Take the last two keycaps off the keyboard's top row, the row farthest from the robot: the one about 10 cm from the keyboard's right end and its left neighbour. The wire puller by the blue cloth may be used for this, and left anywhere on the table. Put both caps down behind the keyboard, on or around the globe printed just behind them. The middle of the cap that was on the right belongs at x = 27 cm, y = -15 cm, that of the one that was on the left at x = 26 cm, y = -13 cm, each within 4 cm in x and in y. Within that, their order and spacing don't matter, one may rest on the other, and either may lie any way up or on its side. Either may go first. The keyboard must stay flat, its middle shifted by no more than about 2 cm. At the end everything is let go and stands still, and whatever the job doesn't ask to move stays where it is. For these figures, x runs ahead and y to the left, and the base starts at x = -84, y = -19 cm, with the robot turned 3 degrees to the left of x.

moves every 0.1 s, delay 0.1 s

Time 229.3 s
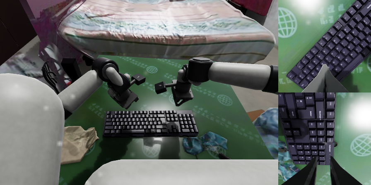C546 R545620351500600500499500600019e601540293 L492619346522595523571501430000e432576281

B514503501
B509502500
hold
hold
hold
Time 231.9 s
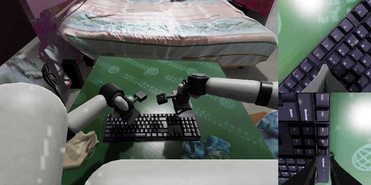C546 R548635350500600500498500600019e601549293 L495639343523593527572503431000e432582274

L498509493497499501500
L497509492497499501500
L498509492
L498509492
L498509492
L498509492
R500503500 L498509492
R500506500 L498509492
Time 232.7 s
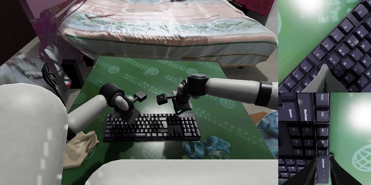C546 R548636350501600500498500600019e600549293 L495639343523593527572502431000e433583274

R500507499 L498509492
R499505499 L498509492
R499505500 L498509492
R500507500 L498509492
R500506500 L498509492
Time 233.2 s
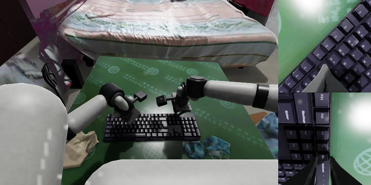C546 R548639350501600500498500600019e600551293 L495639343523593527572502431000e433583274

R500503500 L498509492
R499500501500499500494 L498509492
R500500501500499500494 L498509492
R500499500500500500491 L498509492
R500499501501500500492 L498509492
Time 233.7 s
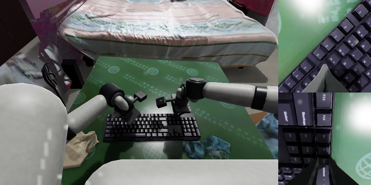C546 R548641350501600499497501600014e600552293 L495639343523593527572502431000e433583274

R501499502501500500495 L498509492
R501499502501500500495 L498509492
R500497501501500500504 L498509492
R500495501 L498509492
R500493502 L498509492
R500492501 L498509492
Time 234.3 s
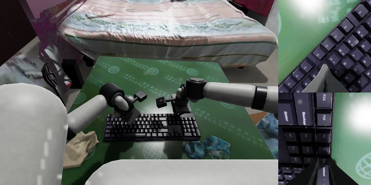C546 R548640350501600500497500600014e600551293 L495639343523593527572502431000e433583274

R499490500 L498509492
R499487500 L498509492
R500484501 L498509492
R501484501 L498509492
R503490499 L498509492
